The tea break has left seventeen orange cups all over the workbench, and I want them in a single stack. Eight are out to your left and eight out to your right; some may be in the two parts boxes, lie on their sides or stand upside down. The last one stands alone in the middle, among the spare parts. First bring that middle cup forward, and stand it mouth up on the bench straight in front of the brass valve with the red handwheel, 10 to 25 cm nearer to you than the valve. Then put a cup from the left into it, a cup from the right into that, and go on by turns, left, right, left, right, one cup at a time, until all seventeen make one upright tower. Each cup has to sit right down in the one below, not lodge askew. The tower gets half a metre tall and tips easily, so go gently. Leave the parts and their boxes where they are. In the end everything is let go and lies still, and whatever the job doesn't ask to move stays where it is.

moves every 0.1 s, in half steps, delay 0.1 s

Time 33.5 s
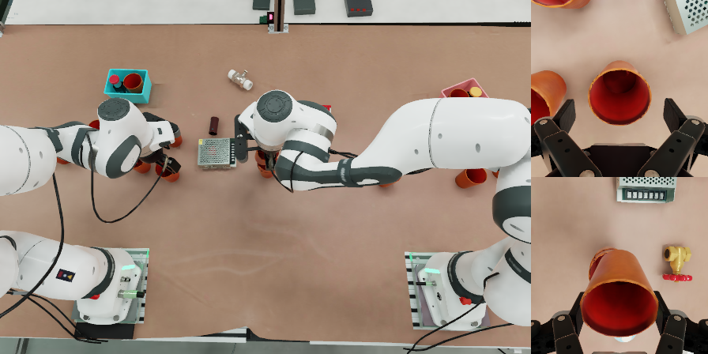C572 R500723344495599515495485599068e603608287 L414743339500600500591499459088e384593263

R510498496
R510500496
R508500496
R504502496
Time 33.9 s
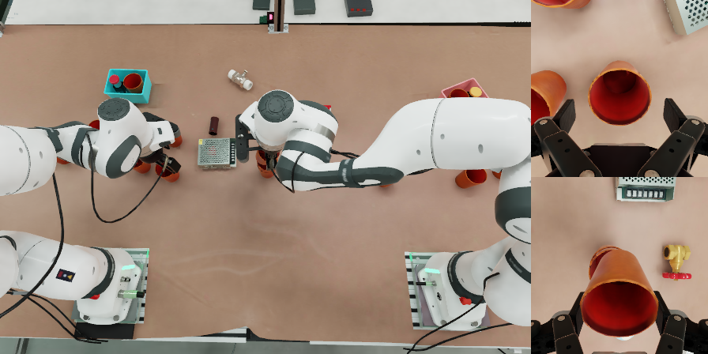C572 R501723343495599515495485599068e603608287 L414743339500600500591499459088e384593263

hold
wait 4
R498502504 L502504502502500500500
R498504506 L504510506
R498506506 L504514506504500500500
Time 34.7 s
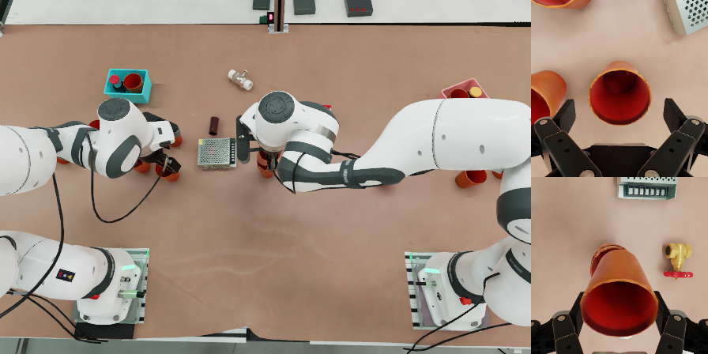C572 R502723343495599515495485599068e603608287 L414743339500600500591500459088e384593263

R498510504 L504520506
R498514502 L504526506
R498516502 L502528504
R498518500 L500532502
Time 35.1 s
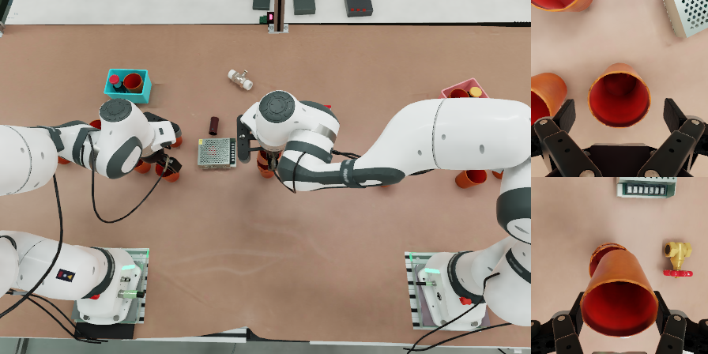C572 R502723343496599515495485599068e603608287 L415744340500600501591501459088e384593264

R496520502 L500534502
R494518502 L498532502
R494520502 L498532502
R492520504 L498532502
